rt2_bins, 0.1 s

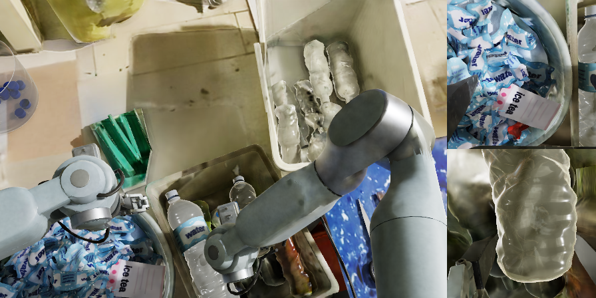R 285 -129 96, 16 -26 -95, 8 -96 28, 70. L 345 176 281, 8 6 -100, 17 -98 -5, 101. Camera 108 -23 1185, 38 -5 -93, -12 -99 0

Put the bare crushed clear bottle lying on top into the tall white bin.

0 127 129 135 128 128 128 139 128 128 128 128 128 128 0
